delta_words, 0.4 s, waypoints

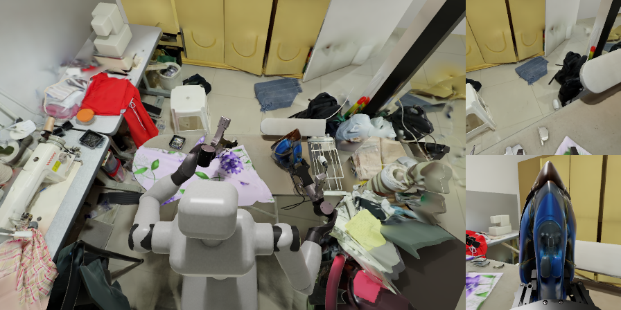R 321 1048 544, -42 -17 89, 90 0 43, 35. L 0 1056 663, 38 59 71, 89 0 -46, 69. Camera 1327, 2 88 48, 100 -2 0

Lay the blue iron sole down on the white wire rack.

R up 16 close 23 L right 0 open 2
